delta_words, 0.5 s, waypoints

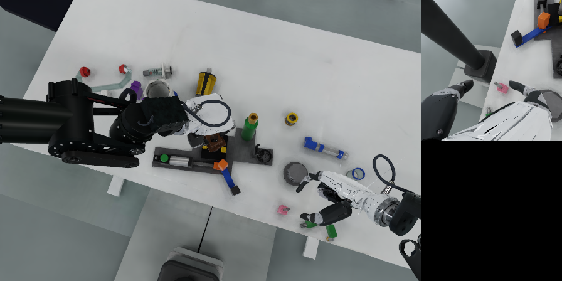R 182 631 43, -68 69 -25, -1 34 94, 50, tips 0 94 197, -1 172 206, -11 117 143, -31 122 144, -48 129 144. L -4 628 183, 8 97 -21, 88 3 48, 29, tips 26 102 198, 28 161 207, 31 119 145, 50 121 142, 66 128 140. Camera 760, -2 96 27, 100 2 0

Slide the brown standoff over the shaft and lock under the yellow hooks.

R right 1 tipaway 0 open 5t500501500i500499500 L down 11 tipaway 0 close 29t500500500r500500500
